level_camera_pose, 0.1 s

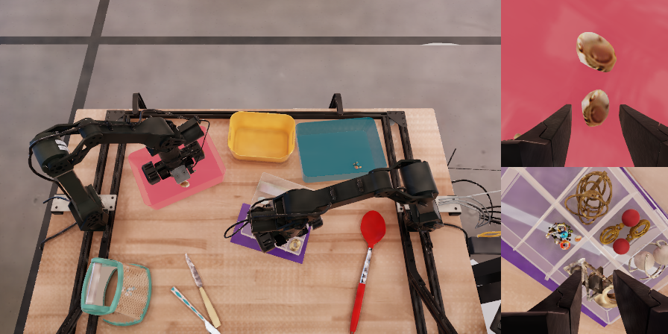R 100 1005 247, -1 100 -1, 91 1 42, 20. L -224 1028 455, 1 100 2, -86 1 -50, 33. Camera 1052, 0 91 41, 100 0 0
R525751312499600499591501542020 L444757364501600502414501450033

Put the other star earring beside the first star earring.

R525753312499600499591501542015 L444760364501600502413501450031
